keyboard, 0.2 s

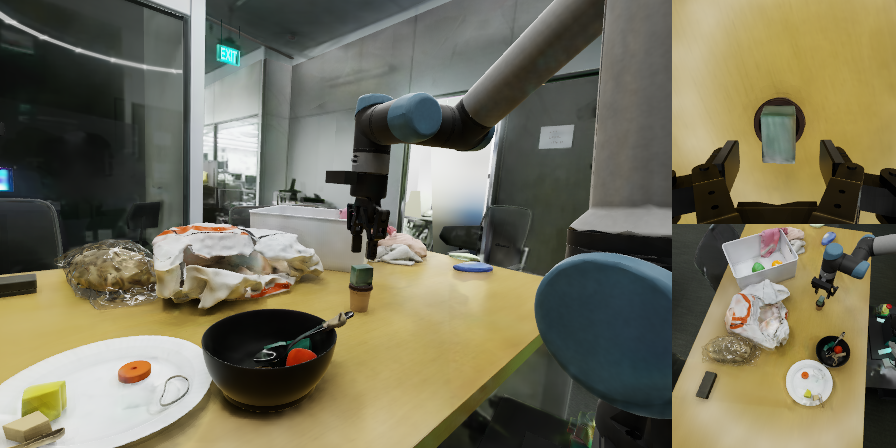R 67 138 672, 0 100 0, -41 0 91, 54. Camera 271, 1 13 99, 100 -7 0

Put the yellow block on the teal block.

> a20 s6 q5 x1
